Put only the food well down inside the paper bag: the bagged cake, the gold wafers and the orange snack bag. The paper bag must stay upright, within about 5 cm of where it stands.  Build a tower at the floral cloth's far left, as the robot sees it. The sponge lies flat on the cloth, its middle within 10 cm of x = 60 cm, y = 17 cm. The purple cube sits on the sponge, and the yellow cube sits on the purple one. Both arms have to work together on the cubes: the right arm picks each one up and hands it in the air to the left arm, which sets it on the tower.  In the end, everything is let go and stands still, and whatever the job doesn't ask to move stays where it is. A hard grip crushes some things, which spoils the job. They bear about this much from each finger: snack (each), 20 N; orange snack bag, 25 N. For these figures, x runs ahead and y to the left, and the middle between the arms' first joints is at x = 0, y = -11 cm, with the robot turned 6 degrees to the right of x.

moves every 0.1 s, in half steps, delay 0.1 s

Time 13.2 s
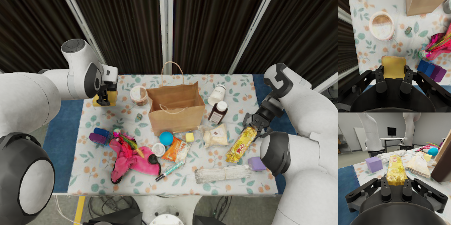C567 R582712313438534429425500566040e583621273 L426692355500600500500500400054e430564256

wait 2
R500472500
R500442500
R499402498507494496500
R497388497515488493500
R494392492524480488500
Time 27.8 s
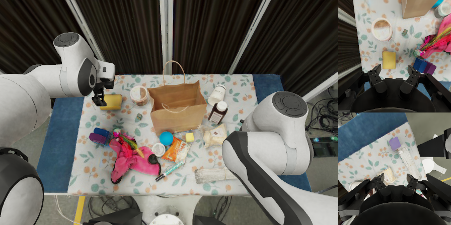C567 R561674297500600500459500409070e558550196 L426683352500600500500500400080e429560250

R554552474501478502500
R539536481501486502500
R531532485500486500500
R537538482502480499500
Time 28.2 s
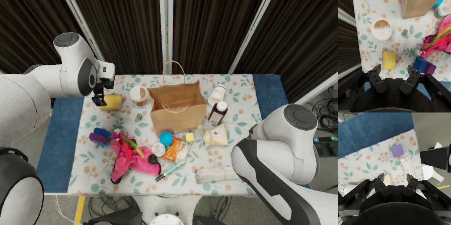C567 R569682293500600499471499404070e559550199 L426683352500600500500500400080e429560250

R552552475502478499500
R537538482502484499500
R530530486500486500500
R531530487501484502500
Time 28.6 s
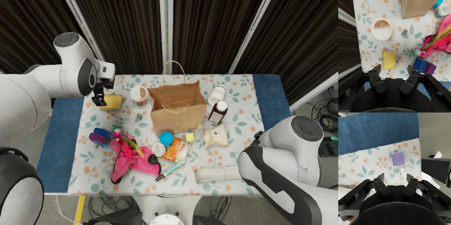C567 R577690289500600500484500401070e560551204 L426683352500600500500500400080e429560250

R539536481501486502500
R527530486500488500500
R518520490500490500500
R510510497
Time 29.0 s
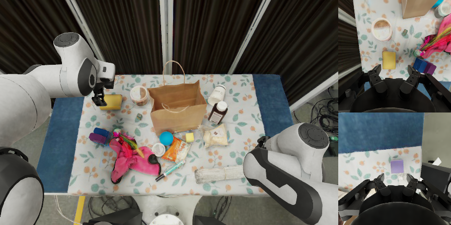C567 R584696285500600499493499400070e561551208 L426683352500600500500500400080e429560250

R510510497503496500500
R506510495502494499500
R509514492500494500500
R511512494
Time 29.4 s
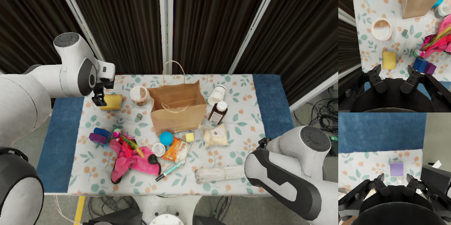C567 R586698284500600499497499400070e561551210 L426683352500600500500500400080e429560250

R510508497501496502500
R509510495
R509510495500496500500
R503506497
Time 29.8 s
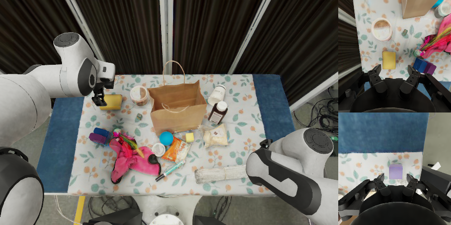C567 R588700284500600499500499400070e562552212 L426683352500600500500500400080e429560250

hold
hold
hold
hold
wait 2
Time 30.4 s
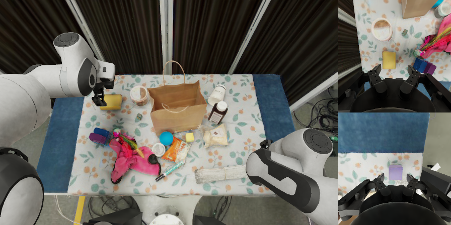C567 R588700284500600499500499400070e561552214 L426683352500600500500500400080e429560250

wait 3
R500524500
R500546500
R500558500
R501548504
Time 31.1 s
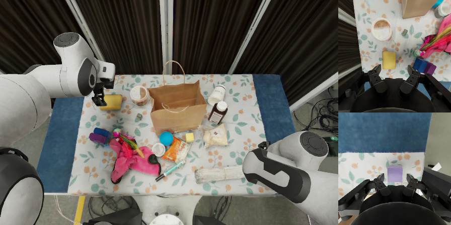C567 R588708283500600499500499400070e560554220 L426683352500600500500500400080e429560250

R499530506
R503524503
R501514502500500500470
R500506503500500500470
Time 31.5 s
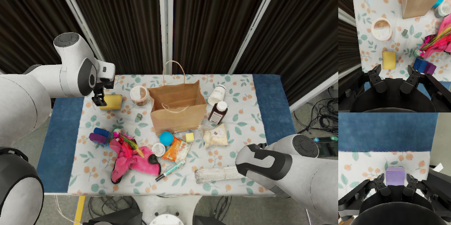C567 R588713283500600499500499400067e558556229 L426683352500600500500500400080e429560250

R500500503500500500473
R501500502500500500483
R501500502500500500493
hold
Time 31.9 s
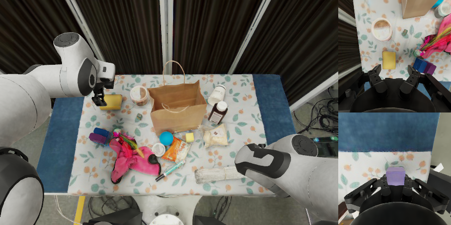C567 R588713284500600500500500400044e559556228 L426683352500600500500500400080e429560250

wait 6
R500470500 L507496486500500497490
R500440500 L512490474499500493490
R489420499500504503490 L515486462500500490494
R479424494498508504490 L514484460501500489500
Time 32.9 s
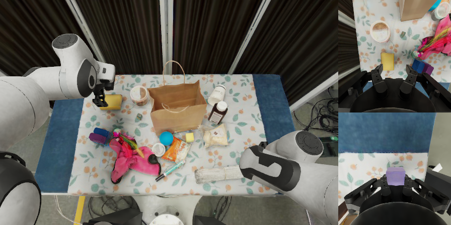C567 R588703284500600500499500400044e560553218 L428681349504600499500499400070e429559247

R475434498497508503490 L512488461501500489500
R484460500 L509494477
R466476500495514504490 L511492473501500494500
R443486500491524508490 L518488462501500492500
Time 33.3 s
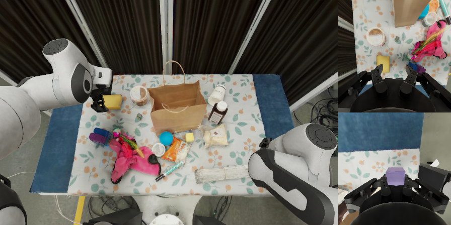C567 R584694284498600497492497400044e562551203 L431680343510600499500499400070e428556240

R433480506492522509490 L517486455501500489500
R437476508493522511490 L513482453503498487500
R439482501490526510490 L516486453500500487500
R439486504492520509490 L518488456500500490500
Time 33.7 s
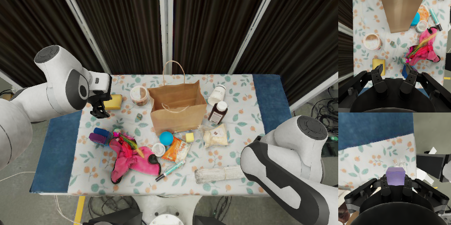C567 R571690284490599492474489404044e561551202 L434676334519598500500500400070e428553233

R437484508492520509490 L518486459501500489500
R436486504490526510490 L518484456501500486500
R440486503492522509490 L516488456500500487500
R435484506494522508490 L517486458501500489500
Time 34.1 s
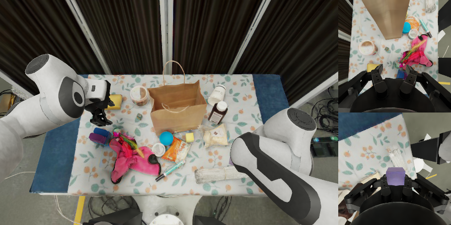C567 R558687286483598488461482410044e560551202 L438673325528596500500500400070e428551224

R436484504492526509490 L524486457501500486500
R440484503492520509490 L524488460500500487500
R440484505492522509490 L523486458500500487500
R436484504490526510490 L527484460500500484500
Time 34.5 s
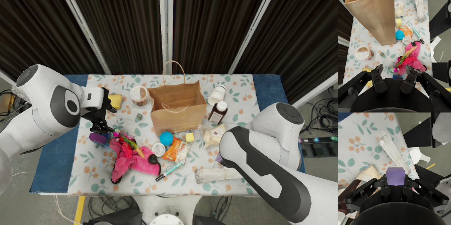C567 R546684287475596486447474419044e559551202 L443671317536593499500499400070e427550216

R440486505493520511490 L525488464501500486500
R437486505492522509490 L525488464501500486500
R437486505492526509490 L532486463500500484500
R441486504494520508490 L529488466500500484500
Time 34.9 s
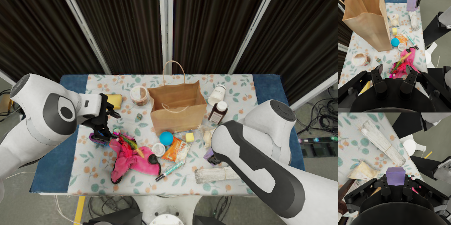C567 R534681288466593485436465432044e558550202 L450668310547588499500499400070e427550209

R439486504492522509490 L527488467501498486500
R436486504490526510490 L530488467502498483500
R440486505492520509490 L530490470500500484500
R438486507494522508490 L528490472500500484500
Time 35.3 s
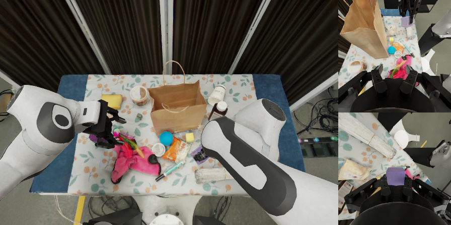C567 R521678288458590486429458444044e557550203 L456665304557582500500500400070e425551203

R438486507492526509490 L532490473500500484500
R441488504494522508490 L531490475501500486500
R439486504492522509490 L530490473501500486500
R437486505490526510490 L530490473500500484500
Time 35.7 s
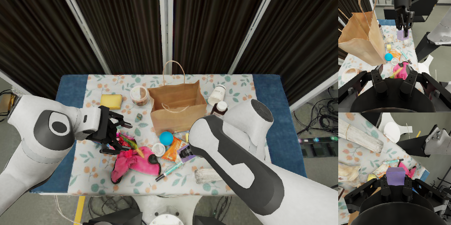C567 R509676289450586488423450461044e556550203 L462662299566575500500500400070e424551198

R443488506494522508490 L528492474499500486500
R440488505494522508490 L523494478501498489500
R435486506492526509490 L523492481501498489500
R441488504492522509490 L520494481500500490500
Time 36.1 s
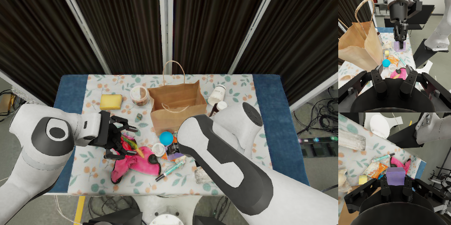C567 R496672291443582492421443478044e554550203 L468660295573568500500500400070e423552195

R449490503495518507490 L513498484499500493500
R460492505495516507490 L505498493
R463490505495516507490 L506500492500500497500
R467494504495512504490 L506500492
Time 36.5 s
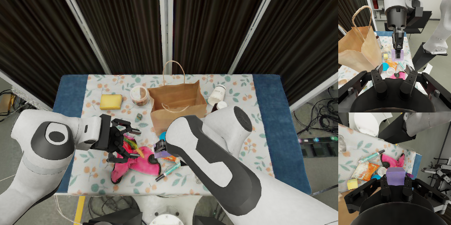C567 R487670291439579496422438490044e553550204 L471659293576565500500500400070e422552194

R474496503497510503490 L503500495500500497500
R486498501498506501490 L499500496
R488498502500504503490
R488498502498506501490 L499502496
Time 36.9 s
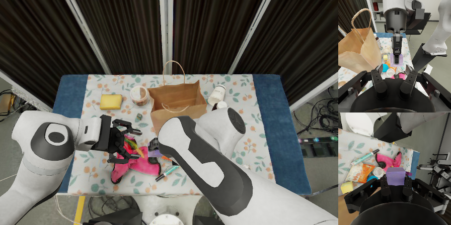C567 R484670292437578498422437495044e552550204 L471659292577564500500500400070e422552193

R484496500498506501490 L499504496
R483496501498506501490 L500504497
R484496503498506504490 L499502498
R488498502500506503490
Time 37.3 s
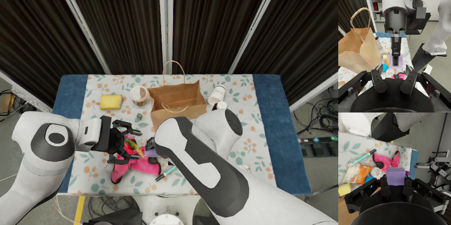C567 R481669292436577499423436499044e551550205 L471659292577564500500500400070e422552193

R492500499
Le512500498
Le512500498
hold
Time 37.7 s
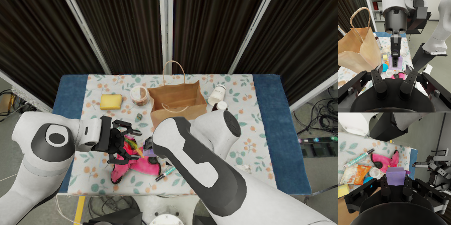C567 R480669292436577500423436500044e551550205 L471660292576564500500500400070e422552193

hold
hold
hold
hold
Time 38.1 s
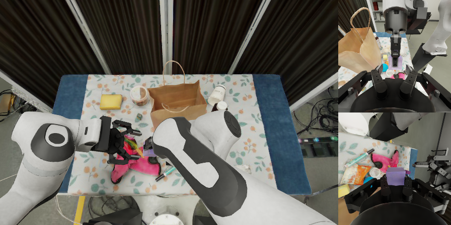C567 R480669292436577500423436500044e551550205 L471659292577564500500500400070e423552193

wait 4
L516514497
L532528495
L540538495
L536534499
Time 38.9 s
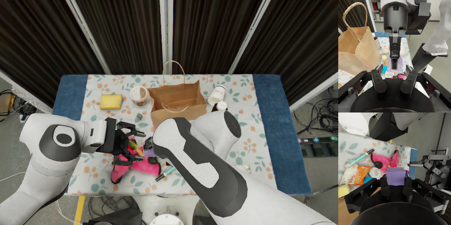C567 R480669292436577500423436500044e551550205 L476664291577564499499499400070e424552197

L530526501
L530526501
L517516502501498502470
L505506503501498502470
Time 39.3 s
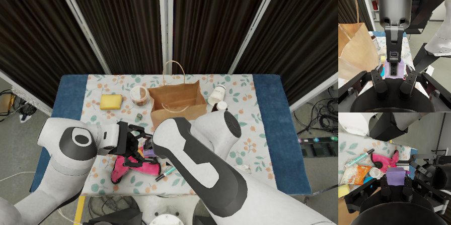C567 R480669292436577500423436500044e551550205 L482669291577564500500500400066e425551202

L498496501500500500474
L499498498500500500483
L499498498500500500492
L499500498500500500495
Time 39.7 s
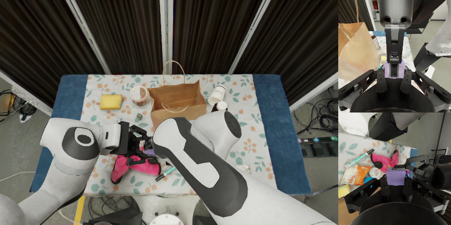C567 R480669292436576500424436501044e551550205 L482669292577564500500500400045e425551202

L499500498500500500495
L499500498500500500495
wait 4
R503500500500500500518
R503500500500500500518
R503500500500500500518
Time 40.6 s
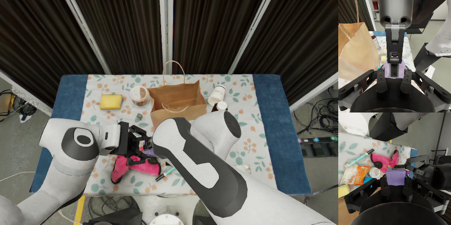C567 R480669292436577500423436498053e551550205 L481669291577564500500500400045e425551202

R498498501497504500509
R497498500
hold
hold
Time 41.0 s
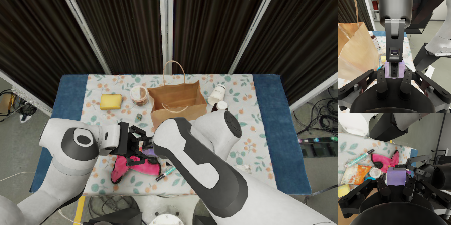C567 R480669292436577500423436500062e552550204 L481669291577564500500500400045e425551202

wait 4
R510488500
R520476499
R536458499
R543452498
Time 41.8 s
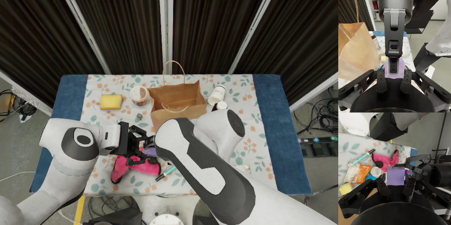C567 R483664292436577501423436500062e554550201 L481669291577564500500500400045e425551202

R553476508501498492490 L477500513499500508490
R558502517503496485490 L455500527500500518490
R546528522503498482493 L438496538499500524490
R532534523503498482500 L440496537499502524490
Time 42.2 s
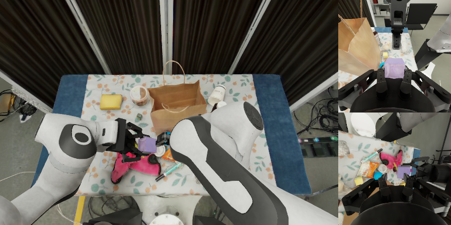C567 R494663295443582502418443498052e556550197 L474668296570572501501501400045e425551202

R524536519503498482500 L441500535498502523490
R524536519503498485500 L441502538498500523490
R528534521504500486500 L439504540498500523490
R528536521503498485500 L441506538499500524490
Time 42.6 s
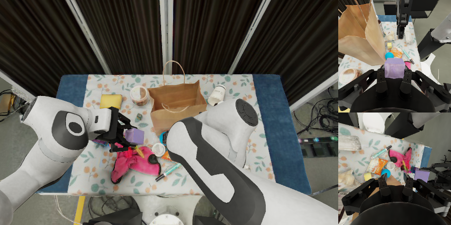C567 R500670299453588503412453495052e553550202 L462669304557582501500501400045e427550205

R525538521503498482500 L443510541498500523490
R526536522504498483500 L444514546498500523490
R528534521504500483500 L446514547498500523490
R529536520503500485500 L448518548498500523490
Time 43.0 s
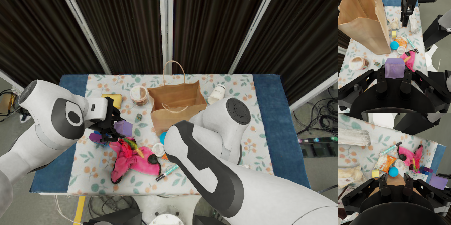C567 R505678303464593506407464493052e550551208 L450671313543590501500500400045e428550213

R528536521504498483500 L451522548499500521490
R528536521503498485500 L453526549498500520490
R527536520503498485500 L454528551498500520490
R528536521504498483500 L457528551498500520490
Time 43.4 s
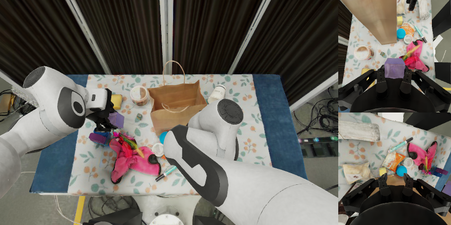C567 R511685307474596508404475490052e548552215 L441676323530596500500500400045e428551223

R528536521504500483500 L459530551500500518490
R524540519503500482500 L459534551498500517490
R521540519503498482500 L458532553500500518490
R519542520503498485500 L458532553500500518490
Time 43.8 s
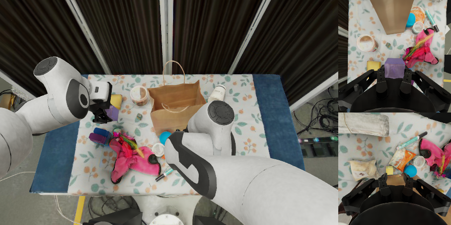C567 R516693310486598511401488489052e545554221 L433682333517599500500500400045e428554235

R514538517503500487500 L463528546500498516490
R509530514502500490500 L468524539499498514490
R500522510502500493500 L473520533499500511490
R502518506501500494500 L478516526498500510490
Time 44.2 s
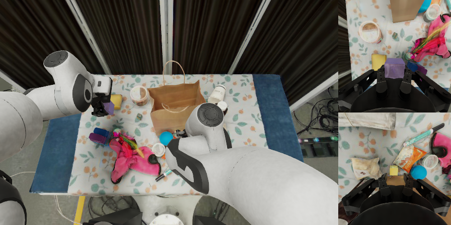C567 R517699313493599513401495488052e542556228 L427687341508600500500500400045e428557244

R506516508 L481514521499500508490
R504510505 L486506511
R501508504500500497500 L490506510
R501508504 L489506509500500503490
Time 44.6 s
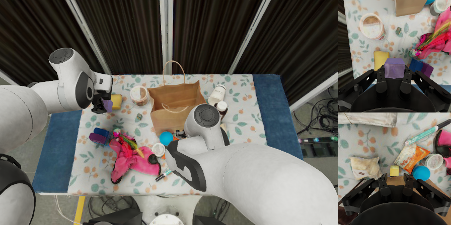C567 R518701313495599513401497488052e541558230 L424689344504600500500500400045e428559248

R501512504502500496500 L487508513499500506490
R502512506 L489510512
R503510503 L489508512499498506490
R503510503500500497500 L486508511
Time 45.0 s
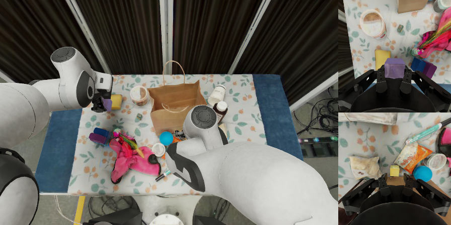C567 R517703314497599514401499488052e540558231 L423691347502600500500500400045e428560250

R503508503 L489504509
R503506503 L495502504
L494502499
L496502498
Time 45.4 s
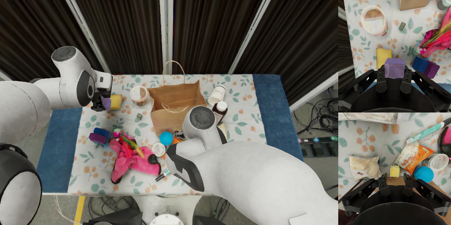C567 R518703314498599514401500488052e539559232 L422691347501600500501500400045e428561251

L496502498
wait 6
R500510500500502500500 L499506521508502501490
R503522500500504500500 L500512544516502500490
R501532502 L501524558521502501490
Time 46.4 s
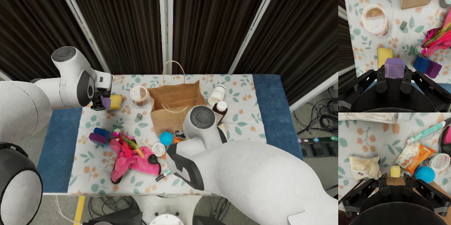C567 R518705314498599514401500489052e539560234 L421692352500600506500506400045e428562253

R501534502500504500500 L501532558523502499490
R498528501 L502536540517502499490
R498522501 L501540520509500498490
R498516501 L501530507
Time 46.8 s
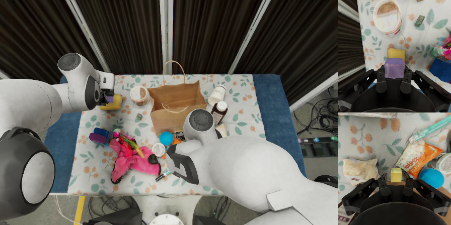C567 R518712314499599513400500491052e537563238 L421700360500599516499516401045e428566259

R498514501 L501518507
R498512501 L501514502
R498512501 L498514501
R498506501501500502472 L500510500500500500521
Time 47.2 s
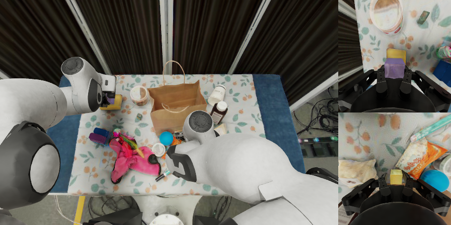C567 R518714314499599513400500491052e536564241 L421703360500599517499517401045e428568262

R498502501501500502472 L501504502500500500521
R500500500500498500475 L501498502502500499521
R499500498500498500485 L500498500500500500512
R499500498500500500494
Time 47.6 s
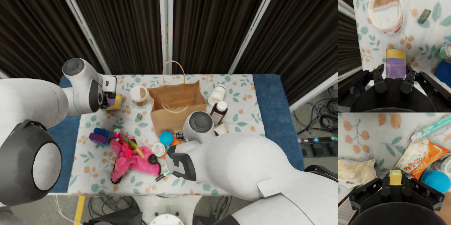C567 R518715315498599514401500490029e536564241 L422704360500599517499517401066e428568262

R499500498500500500495
R499500498500500500495
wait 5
R500480500 L501472494
R500462500 L500444490
R500434500 L504410473500500497494
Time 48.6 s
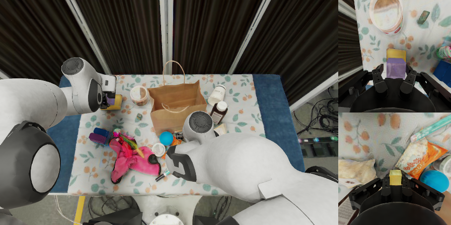C567 R518712315498599514401500490029e537562238 L422698360500599517499517401066e428565258

R502424499 L510402458498500494494
R494432492499502506490 L521432444494502489500
R485446489499502508490 L529464440493502485500
R483456488499500511490 L531484441494502484500
